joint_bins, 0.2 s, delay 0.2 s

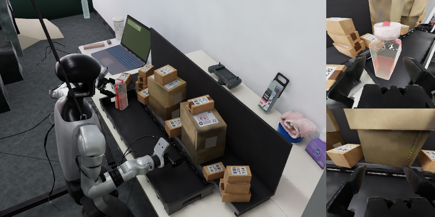R joints 2 -6 -1 -25 6 19 6, 321 -149 75, 98 14 -13, 13 -99 -2, 82. L joints 2 58 25 31 -42 -7 -80, 244 318 105, 70 -67 -27, -69 -72 1, 82. Camera -117 -874 994, 35 69 -64, 89 -46 -1

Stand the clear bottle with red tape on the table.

128 128 128 128 128 128 128 255 127 133 113 130 118 122 135 255
